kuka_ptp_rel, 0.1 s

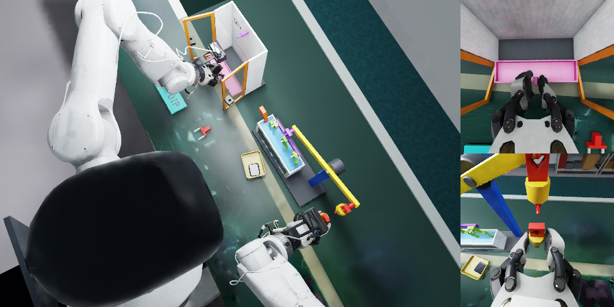R joints 24 -65 -62 -126 79 38 -80, 447 -152 209, 94 6 -33, 7 -100 0, 32. L joints -17 -31 78 -97 -35 12 30, 411 465 49, 71 6 -70, 9 -100 0, 10. Camera 187 -75 1213, 10 21 -97, 90 -45 0

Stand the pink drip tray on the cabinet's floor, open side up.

R: GRIP(0.0)
L: PTP_REL {A1 0.41, A2 -0.45, A3 -0.47, A4 0.61, A5 -0.38, A6 -0.21, A7 -0.27}
L: GRIP(0.0)
